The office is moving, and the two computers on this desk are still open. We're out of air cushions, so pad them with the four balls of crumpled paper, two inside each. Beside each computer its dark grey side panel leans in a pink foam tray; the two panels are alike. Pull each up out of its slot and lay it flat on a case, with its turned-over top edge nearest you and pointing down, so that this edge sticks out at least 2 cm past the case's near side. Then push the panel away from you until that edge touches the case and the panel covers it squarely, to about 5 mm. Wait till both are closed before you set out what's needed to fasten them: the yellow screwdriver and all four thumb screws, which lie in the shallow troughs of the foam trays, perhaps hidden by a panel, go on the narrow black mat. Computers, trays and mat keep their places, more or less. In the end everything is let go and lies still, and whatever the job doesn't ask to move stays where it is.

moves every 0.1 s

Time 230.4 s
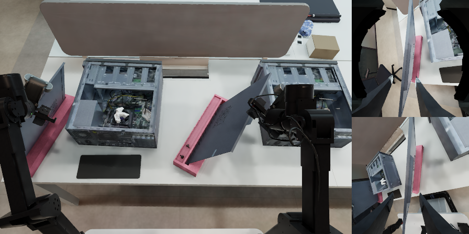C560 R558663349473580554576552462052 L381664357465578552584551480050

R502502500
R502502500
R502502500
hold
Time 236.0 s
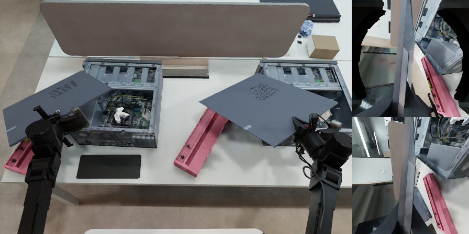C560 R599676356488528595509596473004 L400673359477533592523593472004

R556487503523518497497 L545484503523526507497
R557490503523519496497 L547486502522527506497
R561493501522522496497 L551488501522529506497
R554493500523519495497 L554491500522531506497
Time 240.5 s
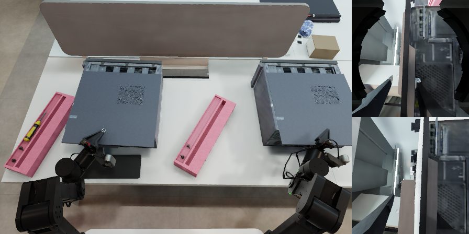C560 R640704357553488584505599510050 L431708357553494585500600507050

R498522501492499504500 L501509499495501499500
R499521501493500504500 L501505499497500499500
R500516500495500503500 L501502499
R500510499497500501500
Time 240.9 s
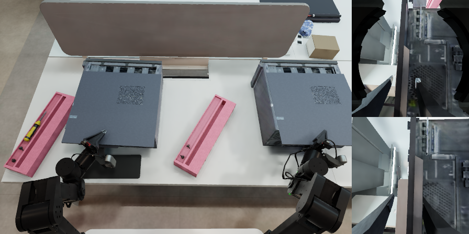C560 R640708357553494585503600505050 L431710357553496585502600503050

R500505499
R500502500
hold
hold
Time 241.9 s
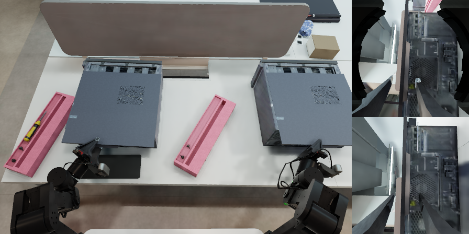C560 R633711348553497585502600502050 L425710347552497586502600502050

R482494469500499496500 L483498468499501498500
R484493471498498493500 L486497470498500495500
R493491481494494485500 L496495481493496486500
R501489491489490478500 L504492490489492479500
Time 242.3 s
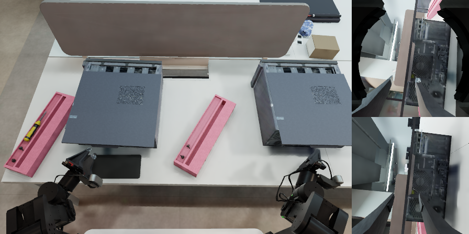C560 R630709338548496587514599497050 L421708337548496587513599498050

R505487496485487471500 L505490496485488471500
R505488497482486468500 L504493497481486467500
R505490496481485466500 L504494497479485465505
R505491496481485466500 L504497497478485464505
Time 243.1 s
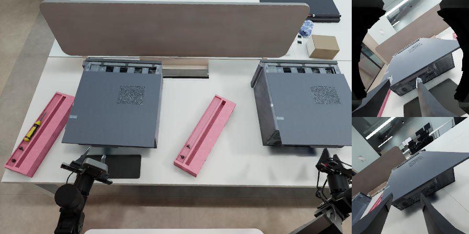C560 R636700334514511598586548482056 L428699334516511598585549480054

R505495494480485467500 L504497495479484466505
R505495493481485468500 L504496495480485467505
R503497493484487473500 L503496496483487471500
R502499494486489477500 L503497496486489476500
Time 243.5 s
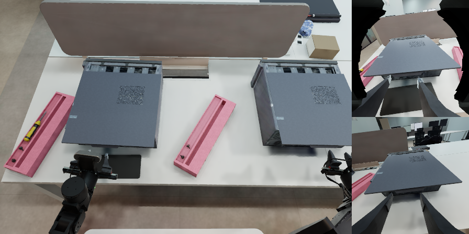C560 R640696332506528596599507492056 L430697332507529596599509490059

R499501497492493488500 L502499498492493486500
R499502498496497496500 L500500500497497494500
R499502499
L500497501
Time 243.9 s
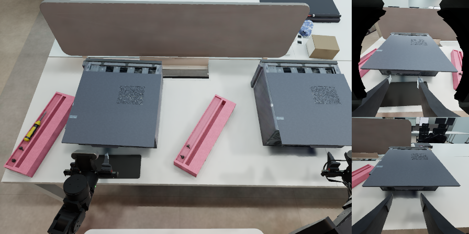C560 R639697332503533594600500497056 L430698331505533594600500495059

L501497501
L501497501
L501497501
L500497501
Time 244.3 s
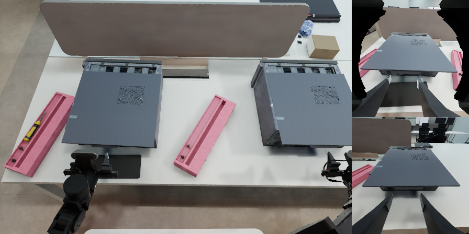C560 R639697332503533594600500496056 L430697332505533594600499495059

L500498501
hold
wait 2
R502508501491500500500 L501508502491500501500
R505517503482500500500 L501516503482500501500
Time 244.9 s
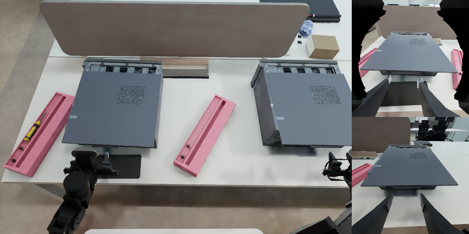C560 R641697332505539592600499496056 L431698333505538592600500494059

R505531504471500502500 L501528503472500502500
R505539503464500503500 L502536502465499502500
R504539501463500503500 L502537501464499502500
R503538500465500503500 L501536499465500502500
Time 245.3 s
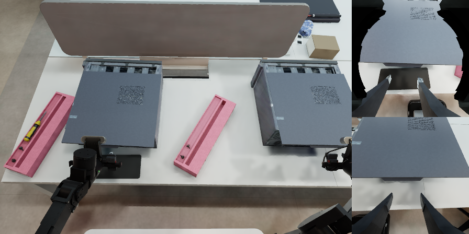C560 R644709335504573568600498496056 L432709336504573569600500495059

R501528506475500502496 L500527504474500502500
R500518511485499502500 L501519509483500501500
R500508516493500501500 L501509513492500501500
R499505518497500501500 L500505514497500501500
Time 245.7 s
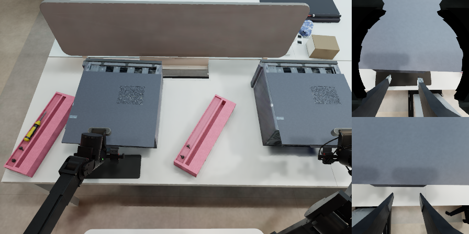C560 R644714340503584553600497498053 L432714341503584554600499495059

R498501518 L500500515
R497498518 L500497517
R493497522 L500494521
R491497529504499501500 L499493527503499499500
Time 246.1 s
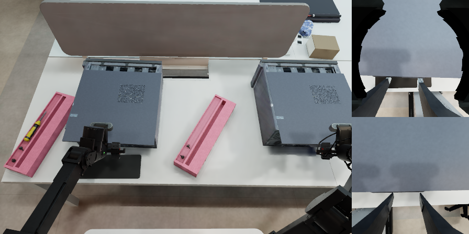C560 R644715343504588548600497496052 L432716345503587549600499495059

R489496534506498501500 L499492529505499500500
R488495535506498501500 L499491530506499500500
R491494528506497501500 L498492522506499500500
R493494520507497501500 L498491515506499500500
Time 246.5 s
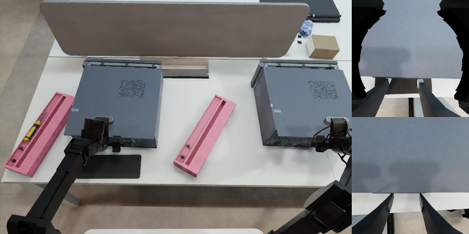C560 R642715349505588548600498494052 L432716351504587548600499494059

R495494515507497501500 L499491511505499500500
R495494514507497501500 L499491511505499500500
R495494514506496501500 L499491510505499500500
R495494514507496501500 L499491509505499500500
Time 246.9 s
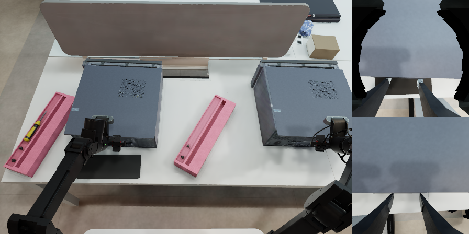C560 R642715350504587549600499495052 L432716352503587549600499494059

R495494512506497500500 L499492508505499500500
R496495509504498500500 L499494506504499500500
R498496504 L499496503
R500497501 L499497501
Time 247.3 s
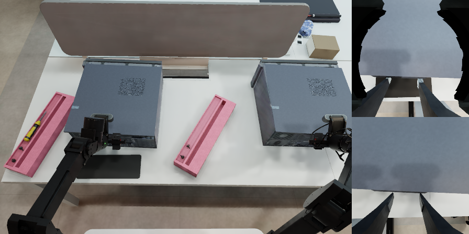C560 R640715353502585552600500497052 L432714353503586552600499495059

R501497500 L499498500
R501497500
R501497500
hold
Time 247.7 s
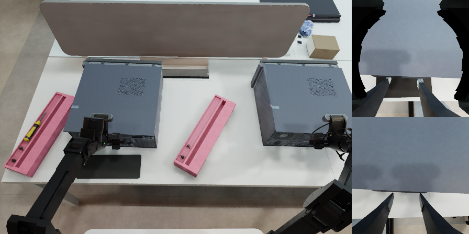C560 R641714353502585553600499497052 L432714353503585552600499495059

hold
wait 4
R501503501 L501504502
R502505502 L501508503
R502504509 L501507510
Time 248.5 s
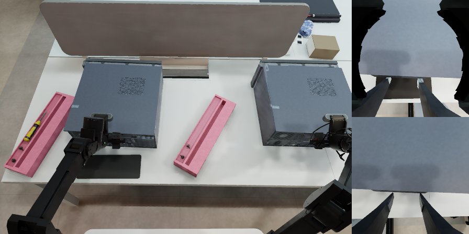C560 R641714353502585553600499497052 L432714355503585553600499496059

R502503516 L501505514
R501499521 L502498518
R499496524 L502493519
R496497522 L502494515
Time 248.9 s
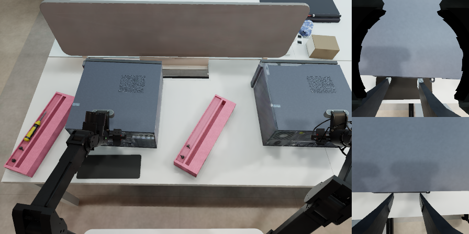C560 R643713356504588548600498495052 L432715357502588548600500495059

R493498520505498501500 L502495515504500500500
R493498521507498501500 L501499505506500500500
R494498521507498501500 L500503495506500499500
R493502510507498501500 L500498480507500499500
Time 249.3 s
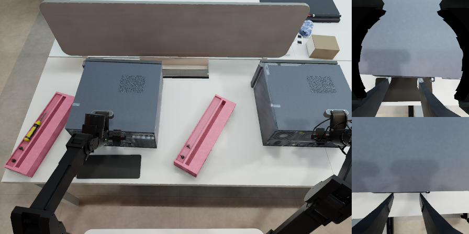C560 R643713356505588548600497495052 L432714357503584554600499496059

R492507499507498501500 L499494466505500500500
R491505485507498502500 L499490459512501500500
R491502470505498503500 L500491458518502500500
R496494461512500501500 L499484461526502499500
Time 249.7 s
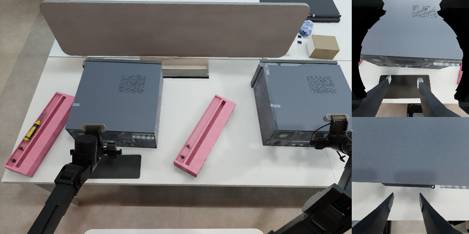C560 R639710351501579561600498500052 L431704344503565576600499497059

R502490458519503500500 L499479463530502499500
R502482461527502500506 L500483468527502500500
R500478463532502499506 L500488473522501501500
R500481466529502500505 L501502485509501502500
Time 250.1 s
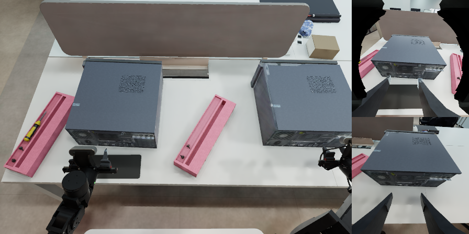C560 R639699337503548588600497499058 L430693333504530595600497497059

R501484472525502501500 L501512494499502503500
R502497484513503503500 L502518498494502503500
R503507493502503504500 L503520497493502504500
R505513496497504505500 L504520497493503503500
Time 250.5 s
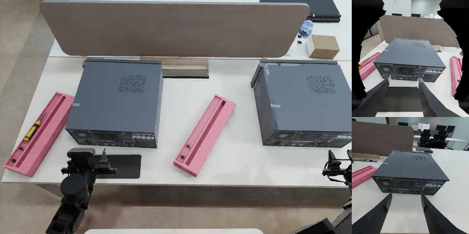C560 R638693332502529596600495500059 L430692332504527596600497497059

R505516496496505505500 L503520497493503503500
R505516496495505505500 L502516498494502503500
R505516496495505506500 L501509499496501502500
R505514497496504505500 L501505499
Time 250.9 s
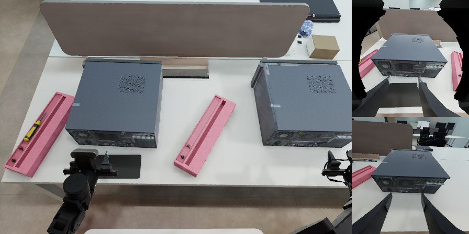C560 R639695332503531595600497498059 L430696332505533594600499495059

R503510498497503503500 L501502499
R502506498
R501502499
hold
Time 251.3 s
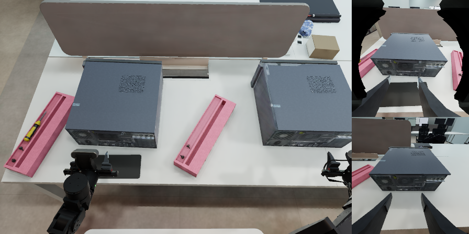C560 R639697332504533594600499496059 L430697332505533594600500495059

hold
hold
R501502503500497491500
R502504507500494482500
R504507513500491469494
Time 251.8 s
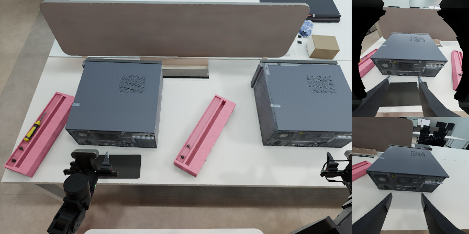C560 R640698333504532595599486500058 L430697332505533594600500495059

R504507516500489461494
R505507517500488456492
R506507518499487455495
R506507518499487454493
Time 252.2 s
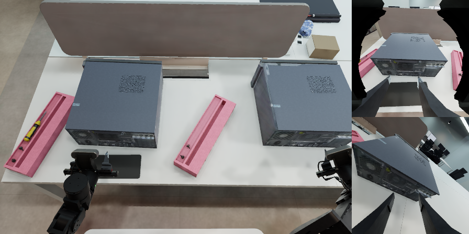C560 R642702339505530595578440515048 L430697332505533594600500495059

R505507518500487454495
R505506518500487454493
R505507518500487454495
R505506517500488458494
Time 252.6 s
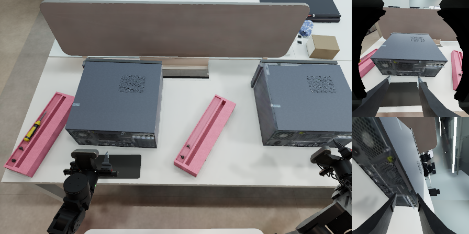C560 R643706346504527596532409524040 L430697332505533594600500495059

R505504517500489461500
R504502520500493473500
R503502524501496484500
R502502524501498492500
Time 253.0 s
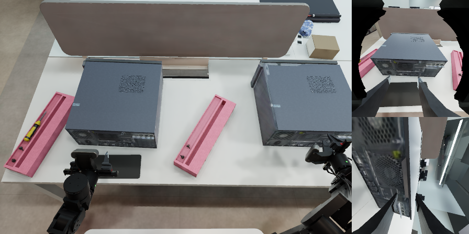C560 R644709354503526596503404526037 L430697332505533594600500495059

R503502523501499496500
R503500518
R502500513
R501498507501501499463
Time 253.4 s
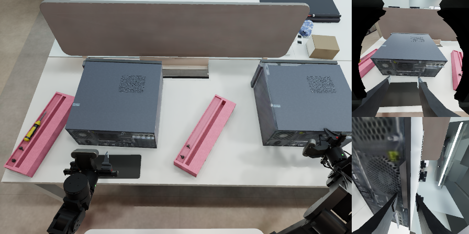C560 R644710360503526596501404526030 L430697332505533594600500495059

R501497504501501499463
R501497502501500499478
R502498501500501499483
R501498501500501499483
R502499501500501500483
R502499501
R502498501
R502499500
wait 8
R500499495
R498500490
